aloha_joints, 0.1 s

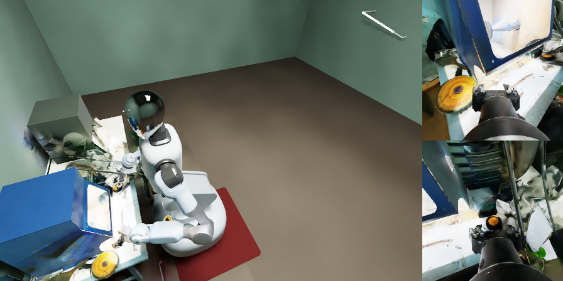R joints -82 55 16 127 78 -38 67, 342 -265 66, 48 -12 -87, -28 -96 -2, 85. L joints 79 -59 -16 -111 -11 33 16, 398 129 36, 60 -43 -68, -59 -81 -1, 71. Camera 41 835 1366, -28 -68 -68, -93 38 0
[1.378, -1.038, -0.284, -1.940, -0.200, 0.580, 0.274, 0.69, -1.423, 0.968, 0.280, 2.215, 1.363, -0.655, 1.171, 0.82]

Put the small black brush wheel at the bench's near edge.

[1.351, -1.035, -0.270, -1.924, -0.200, 0.592, 0.291, 0.69, -1.388, 0.934, 0.242, 2.197, 1.397, -0.622, 1.205, 0.81]
